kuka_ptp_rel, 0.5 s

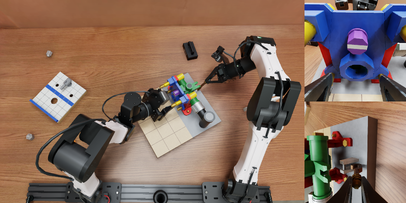R joints -10 136 113 -84 -45 -39, 418 -197 92, -9 72 -68, 34 -62 -70, 14. L joints -28 105 32 54 31 10, 331 -31 103, 46 -84 -28, -88 -48 -1, 60. Camera 25 33 888, 36 0 -93, 0 -100 0

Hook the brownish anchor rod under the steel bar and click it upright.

R: PTP_REL {A1 0.25, A2 -0.44, A3 -0.68, A4 0.39, A5 -0.07, A6 0.32}
R: GRIP(0.0)
L: GRIP(61.2)
